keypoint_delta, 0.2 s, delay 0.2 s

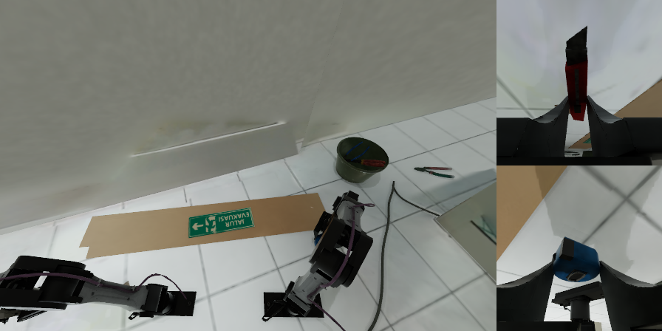R 320 831 297, 0 100 1, 80 0 -60, 64. L -625 837 98, 5 100 1, -37 1 93, 25. Camera 895, 0 76 65, 100 -1 0

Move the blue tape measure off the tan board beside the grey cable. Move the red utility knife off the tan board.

R499540492528499469462499518 L488539482504500475484501521
